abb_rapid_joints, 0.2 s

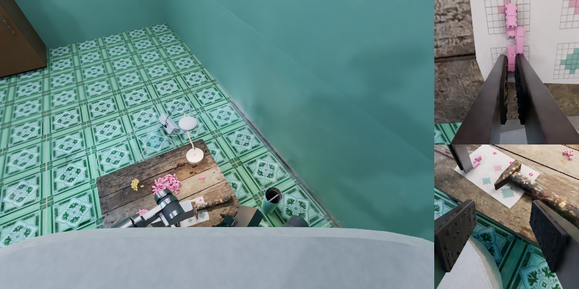R joints 105 -80 -138 -85 29 44 -15, 310 -2 119, 40 58 -71, 83 -56 0, 47. L joints -90 -94 142 -82 3 85 -72, 329 187 20, 0 1 -100, 34 -94 -1, 6. Torso joints 22. Base. Camera 63 3 984, 60 1 -80, 0 -100 -1
T_ROB_R: MoveAbsJ [105.3,-79.8,-137.6,-84.8,28.8,44.2,-15.2], vmax, fine, tool0;
T_ROB_R: g_MoveTo 46.9;
T_ROB_L: MoveAbsJ [-90.0,-94.0,142.1,-81.7,2.6,85.4,-72.0], vmax, fine, tool0;
T_ROB_L: g_MoveTo 5.5;
Set_torso [21.5];
Set_base [0.0,0.0,0.0];

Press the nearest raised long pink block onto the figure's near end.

T_ROB_R: g_MoveTo 46.8;
T_ROB_L: MoveAbsJ [-89.9,-93.8,142.1,-82.1,2.4,85.3,-72.0], vmax, fine, tool0;
T_ROB_L: g_MoveTo 0.0;
